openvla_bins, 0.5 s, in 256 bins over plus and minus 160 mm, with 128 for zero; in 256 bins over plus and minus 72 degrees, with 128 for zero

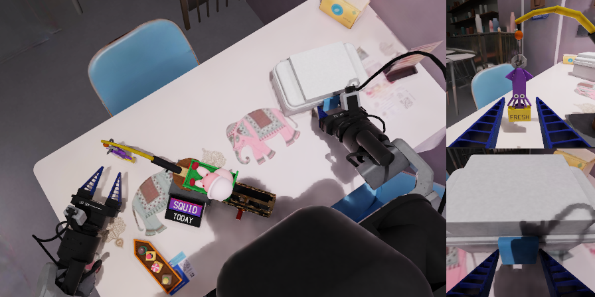R 313 -127 999, -24 -62 75, 95 -29 7, 63. L -296 64 889, 32 -93 15, 95 31 -9, 48. Camera 1014, 0 -24 -97

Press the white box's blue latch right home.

136 148 103 129 128 128 157 128 128 128 128 128 128 122
